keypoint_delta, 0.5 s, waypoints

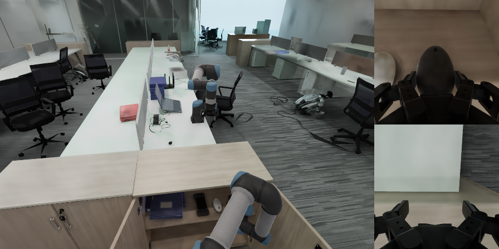R 175 750 1272, 0 100 0, 99 0 13, 85. L 359 1282 909, -9 72 68, 99 -1 13, 59. Camera 1342, 0 53 85, 100 0 0

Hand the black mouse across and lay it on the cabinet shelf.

R500500500496500499504500501 L498509504460500495540500505
